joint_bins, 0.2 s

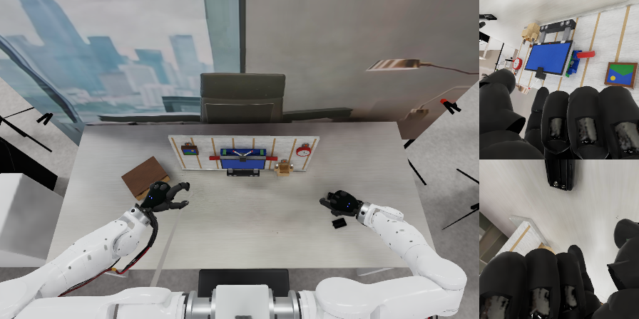R joints -54 -15 7 -72 -72 -13 -54, 390 -371 71, 11 24 -96, -76 -61 -24, 44, tips -28 -121 196, -16 -174 198, -19 -118 105, -9 -115 98, 5 -116 88. L joints -93 -8 136 -123 7 -10 37, 368 191 280, 4 -86 -52, 99 -5 15, 32, tips -23 135 201, -15 170 194, -13 122 113, 1 121 103, 13 122 91. Camera 22 -5 1233, 45 1 -89, -2 -100 -2

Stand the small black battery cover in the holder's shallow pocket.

123 129 127 135 148 114 128 122 128 128 128 128 128 128 128 128 128 128 128 128 128 128 128 128 129 128 128 128 129 128 91 128 128 128 128 128 128 128 128 128 128 128 128 128 128 128
